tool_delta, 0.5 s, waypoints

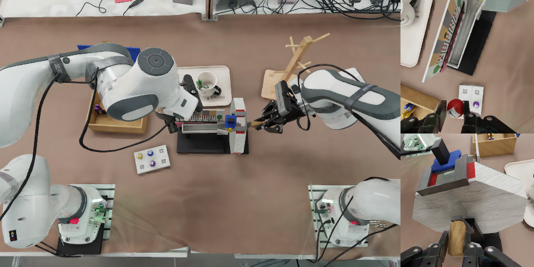R 209 841 325, -67 73 -12, 1 17 98, 23. L -113 748 298, -5 100 3, 34 5 -94, 25. Camera 1046, -1 95 32, 100 1 0

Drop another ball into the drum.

R502497498500500500477 L570509480503498508475
